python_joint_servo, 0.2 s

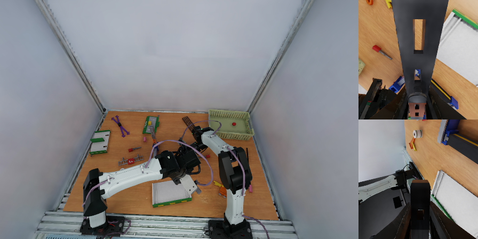R joints 20 117 87 -69 -66 -4, 285 -34 148, -38 84 -39, 5 -40 -92, 20. L joints -65 110 100 -62 -8 76, 208 -83 166, 25 -23 -94, -60 72 -34, 18. Camera -51 -64 895, 63 2 -77, 3 -100 0
right.servo_j([0.357, 2.042, 1.511, -1.198, -1.158, -0.063])
right.gripper.move(0.020)
left.servo_j([-1.128, 1.913, 1.751, -1.080, -0.132, 1.330])
left.gripper.move(0.018)

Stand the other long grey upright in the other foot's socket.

right.servo_j([0.357, 2.042, 1.511, -1.198, -1.158, -0.061])
right.gripper.move(0.038)
left.servo_j([-1.130, 1.910, 1.751, -1.083, -0.133, 1.330])
left.gripper.move(0.000)
